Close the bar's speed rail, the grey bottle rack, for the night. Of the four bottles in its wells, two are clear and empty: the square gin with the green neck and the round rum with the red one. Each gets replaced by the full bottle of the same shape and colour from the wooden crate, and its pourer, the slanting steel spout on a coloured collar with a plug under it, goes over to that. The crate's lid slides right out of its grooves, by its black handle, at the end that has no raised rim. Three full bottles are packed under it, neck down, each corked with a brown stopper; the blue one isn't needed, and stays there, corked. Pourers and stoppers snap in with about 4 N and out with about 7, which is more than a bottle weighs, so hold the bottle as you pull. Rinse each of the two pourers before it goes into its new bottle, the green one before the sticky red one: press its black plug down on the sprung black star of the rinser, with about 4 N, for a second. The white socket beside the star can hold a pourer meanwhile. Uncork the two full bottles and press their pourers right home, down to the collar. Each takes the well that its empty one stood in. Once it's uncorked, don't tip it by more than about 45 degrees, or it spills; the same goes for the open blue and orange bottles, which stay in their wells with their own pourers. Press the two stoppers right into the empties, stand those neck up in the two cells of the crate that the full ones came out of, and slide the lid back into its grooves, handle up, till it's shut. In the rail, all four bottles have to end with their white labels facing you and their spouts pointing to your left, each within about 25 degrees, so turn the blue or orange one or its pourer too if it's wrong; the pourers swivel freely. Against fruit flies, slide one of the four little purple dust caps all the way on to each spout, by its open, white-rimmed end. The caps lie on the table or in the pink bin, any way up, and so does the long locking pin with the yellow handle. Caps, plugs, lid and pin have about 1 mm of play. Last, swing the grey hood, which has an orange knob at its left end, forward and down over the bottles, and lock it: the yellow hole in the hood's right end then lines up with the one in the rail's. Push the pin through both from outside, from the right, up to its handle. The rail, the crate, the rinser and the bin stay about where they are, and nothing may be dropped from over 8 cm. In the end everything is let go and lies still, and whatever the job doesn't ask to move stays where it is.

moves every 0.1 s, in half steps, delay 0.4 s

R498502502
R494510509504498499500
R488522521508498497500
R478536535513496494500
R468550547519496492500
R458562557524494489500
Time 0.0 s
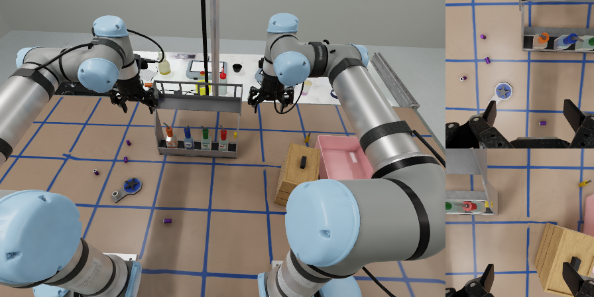C551 R543647411504600504600496497089 L429647409496599510600504498089

R449572562531494490500
R439580564535494490500
R430584564539492489500
R421586557543494490500
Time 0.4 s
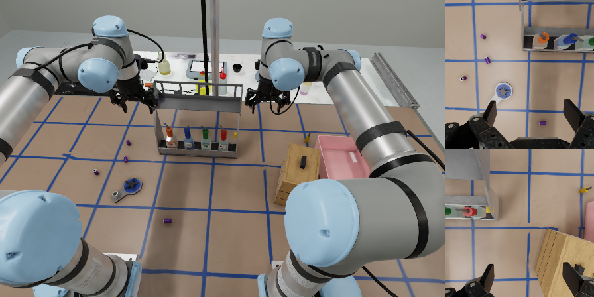C551 R541650415506599509600494498089 L429647409496599510600504498089

R416584550545494490500
R412580539547494491500
R411576527548494493500
R411570512548496495500
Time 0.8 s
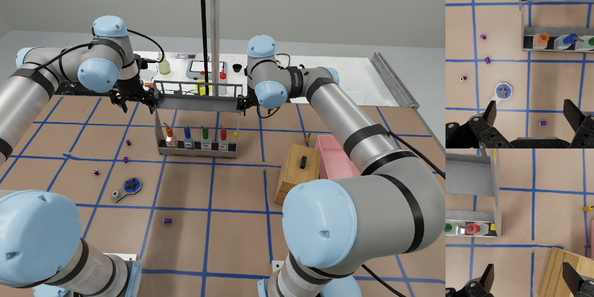C551 R534660422510597523599490500089 L429647409496599510600504498089

R414562500546496498500
R421554488545498500500
R427546479543498502500
R436538473539498503500
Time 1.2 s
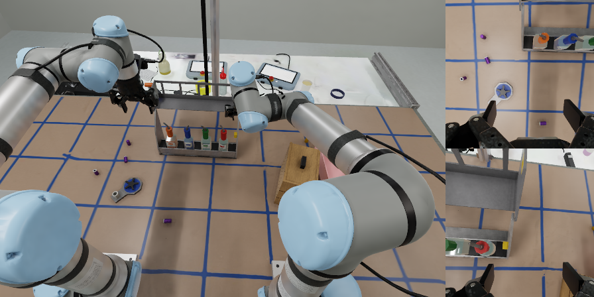C551 R526668428513591539599486500089 L429647409496599510600504498089

R445530467535498504500
R455524468529498505500
R464518470523500504500
R475512476517500503500
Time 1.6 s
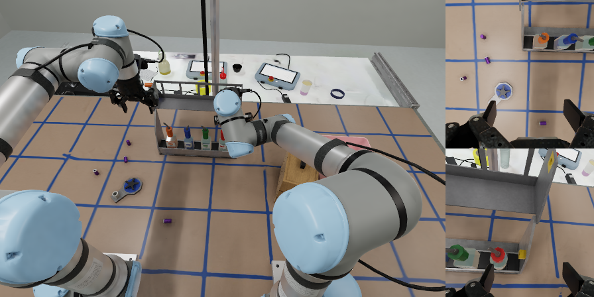C551 R514676427513580558599485499089 L429647409496599510600504498089

R485508484511500502500
R490504492506500501500
R495502495
R497502496
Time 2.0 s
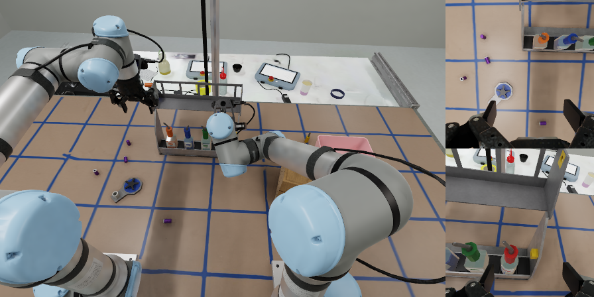C551 R509679424511573567599487498089 L429647409496599510600504498089

hold
hold
hold
R494504503
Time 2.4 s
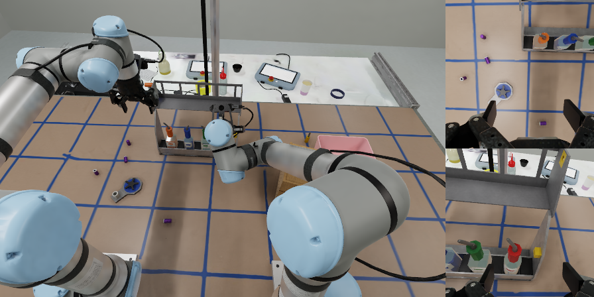C551 R507680422511570571599488497089 L429647409496599510600504498089

R484516513504500501500
R464534525511500502500
R444554537517500505500
R424576541524500508500
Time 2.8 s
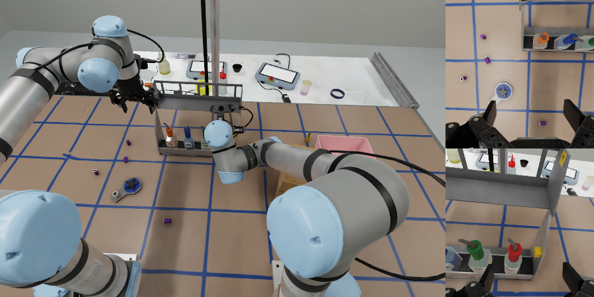C551 R507680422511570571599488497089 L429647409496599510600504498089

R412596539530500509500
R404612530532500510500
R404620518535500512500
R411622504533500514500
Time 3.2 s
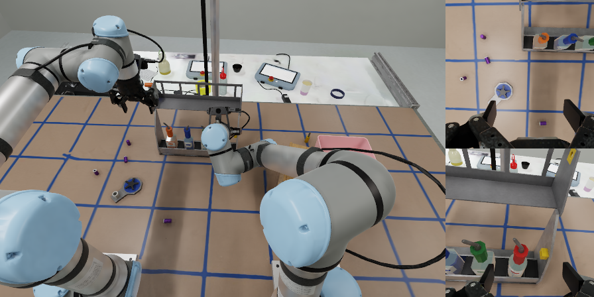C551 R503684424510567573599489497089 L429647409496599510600504498089

R421616492531500515500
R438602485525502514500
R454578484518502511500
R472552489511502506500
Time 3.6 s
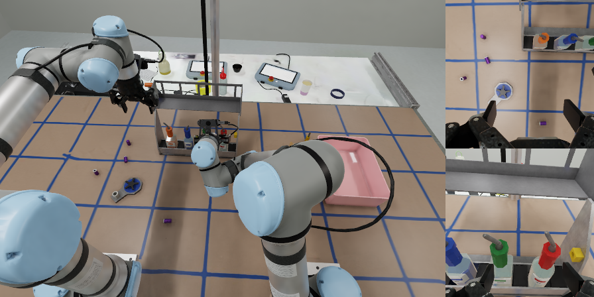C551 R492697428508558581600493495089 L429647409496599510600504498089

R484530493507500503500
R491514498
R496506501
hold
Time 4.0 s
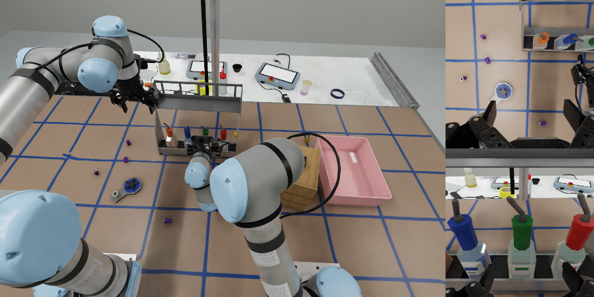C551 R484709427505549587600499495089 L429647409496599510600504498089

hold
hold
hold
hold
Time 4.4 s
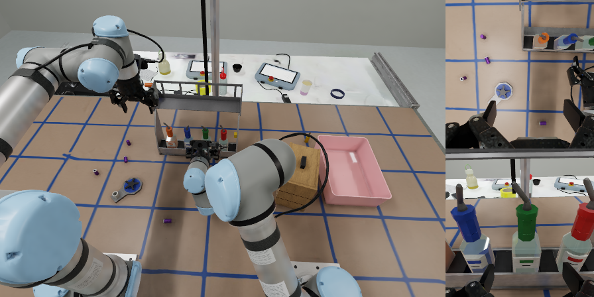C551 R483712426505547588600500494089 L429647409496599510600504498089

hold
L505502503500504500500
L517508515498514500500
L536520532496530501500
L563534553494550501500
L590550571492568503500
L615566584492586503500
L639582592491598504500
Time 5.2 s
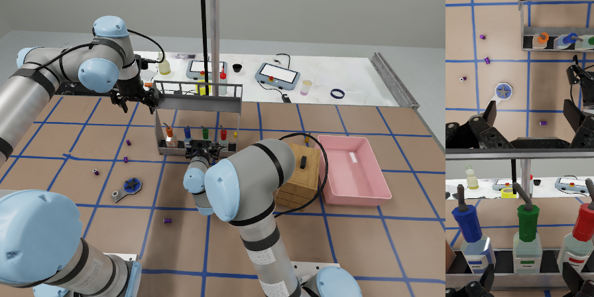C551 R483712426505547588600500495089 L429647409496599510600504497089

L658598595490608502500
L672612592490614502500
L680622583490614502500
L680626572490612502500
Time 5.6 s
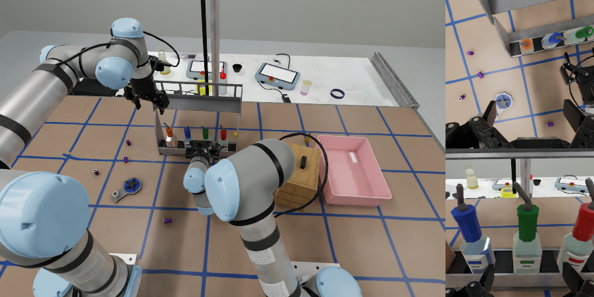C551 R483712427505547588600500495089 L439652417497600508595505471089

L673624557490606502500
L657616544492594499500
L632600532494578499500
L599576520496558499500
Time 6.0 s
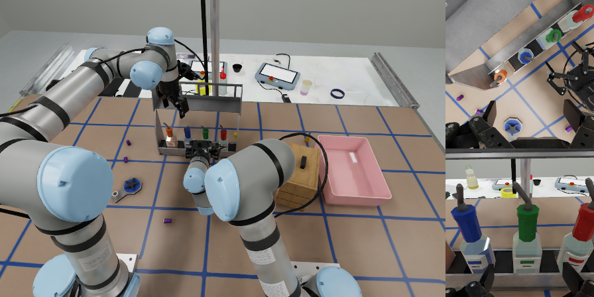C551 R483712427505547588600500495089 L459665428499600504572504431089

L565550512498538500500
L538530507498522500500
L521516504500512500500
L511508502
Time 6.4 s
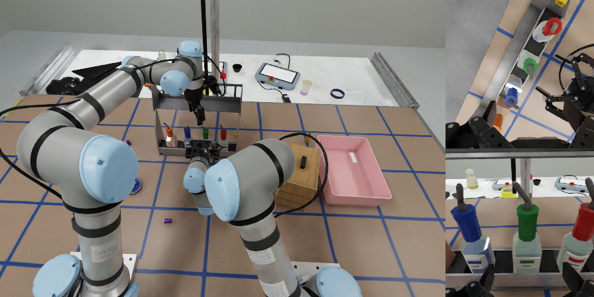C551 R483712427505547588600500495089 L477679434500600501539501408089

L506504501
L502502502
hold
hold
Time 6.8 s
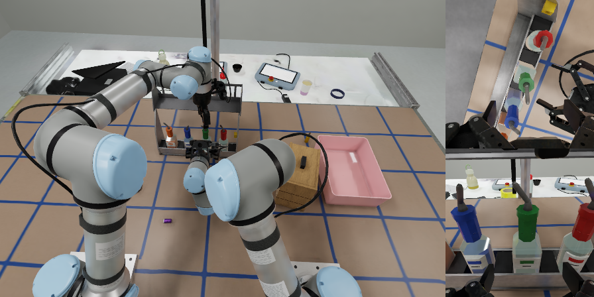C551 R483712427505547588600500495089 L483683435500600500528500404089

hold
hold
R500506510500500500469 L500510500500498500460
R502512520500500500469 L500518500500500500460
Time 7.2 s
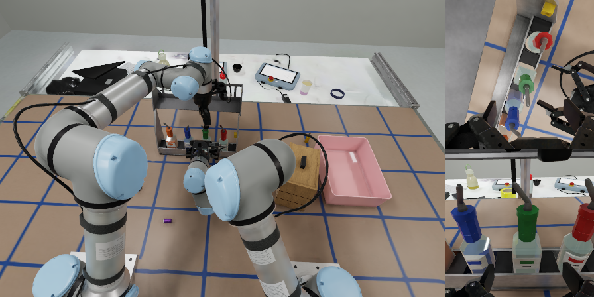C551 R483712427505547588600500495089 L484684435500600500527500404089

R502518530500500500469 L500528502500500500460
R503524536 L500534502
R503528540498500500480 L500538500500500500460
R504528542498500500495 L500540500500500500463
R504528542 L500534500500500500477
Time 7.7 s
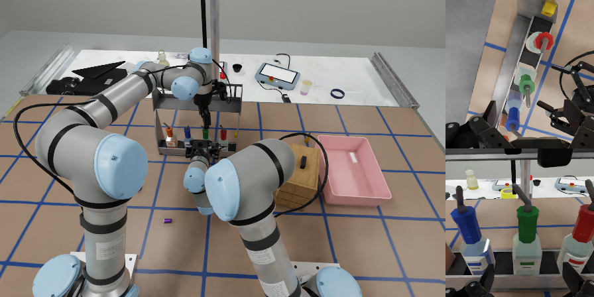C551 R483712427505547588600500495084 L484684435500600501527501404084

R504528544 L500526500500500500477
R503524536 L500520500500500500484
R501520528 L500514498500500500495
R501516518 L500510498
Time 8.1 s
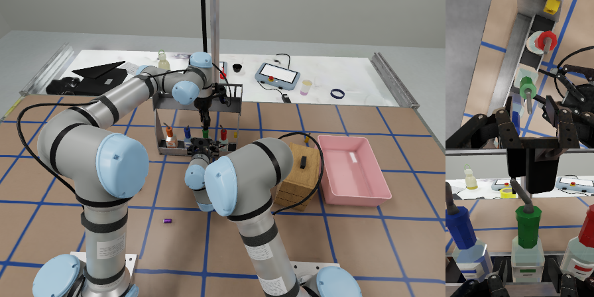C551 R483714431505547588600500495058 L484688435500600501527501404048

R500514512 L500506498
R499512508 L500504498498500500474
R501510506 L500502500498500500474
R501508504500500498460 L500502500498500500475
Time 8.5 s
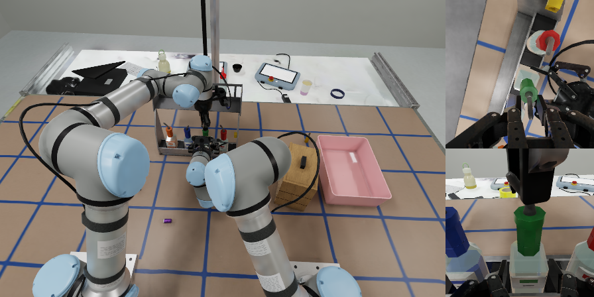C551 R484717436505547588600501494059 L484691436500600501527501404025

R500508502500500498460
R500506502500500498460 L500498500500500500485
R500506502 L500498500500500500493
R500504500500500500460 L500490500502500500493
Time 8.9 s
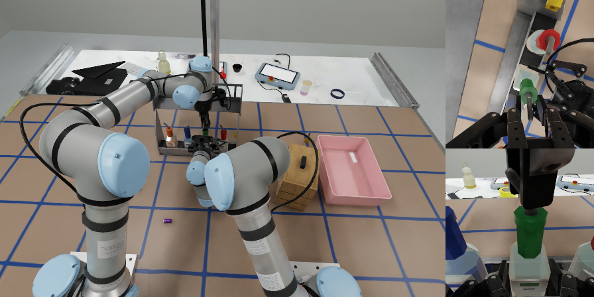C551 R484718438505547588600501494059 L484692435500600500527500404020

R500504500500500500460 L500484500502500500493
R500504500500500500460 L500476500
R500504500 L500468500
R500504498 L500460500
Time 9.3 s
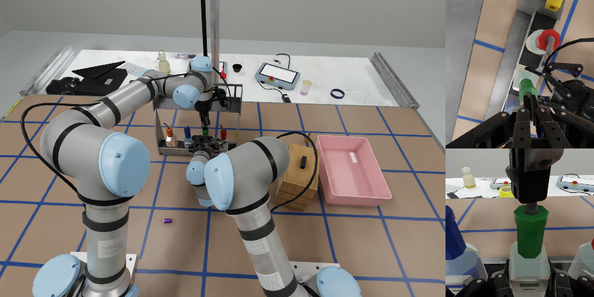C551 R484718438505547588600500494047 L484692435500600500527500404007

R500504498 L500454500
R500504498 L500452500
R500504498 L500450498
R500504498498500500514 L497448494
